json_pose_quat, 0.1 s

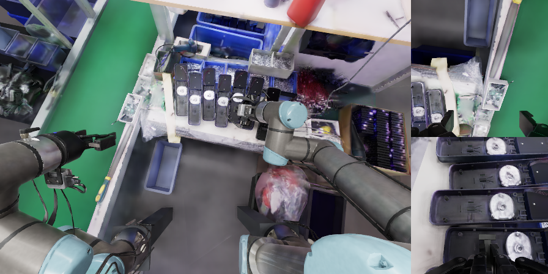R 568 -162 76, 44 29 -85, 90 -12 42, 10. L 402 323 277, 48 -5 -88, 10 100 0, 87. Camera 264 6 767, 25 -1 -97, -2 -100 1
{"right": {"position": [0.568, -0.162, 0.076], "rotation": [0.048, 0.698, 0.662, 0.267], "gripper": 0.010}, "left": {"position": [0.402, 0.323, 0.277], "rotation": [0.247, 0.046, 0.968, -0.013], "gripper": 0.087}}

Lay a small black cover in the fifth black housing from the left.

{"right": {"position": [0.569, -0.162, 0.076], "rotation": [0.048, 0.698, 0.662, 0.268], "gripper": 0.000}}
